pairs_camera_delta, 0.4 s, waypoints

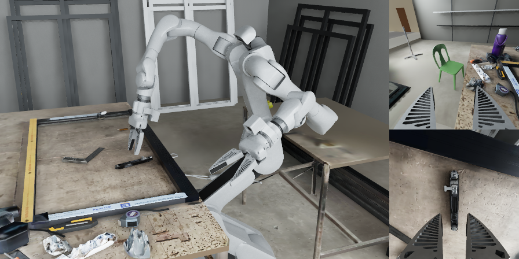R -290 96 1930, -22 96 19, 56 28 -78, 57. L 88 145 1269, -73 61 -31, -57 -28 77, 93. Base. Camera 832, 0 -94 -34

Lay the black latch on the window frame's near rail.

R: position x=+0 y=+0 z=+0 rotation rx=+0.0 ry=+0.0 rz=+0.1 grip=+1 | L: position x=+2 y=+1 z=+1 rotation rx=+0.2 ry=+0.2 rz=-0.4 grip=+2
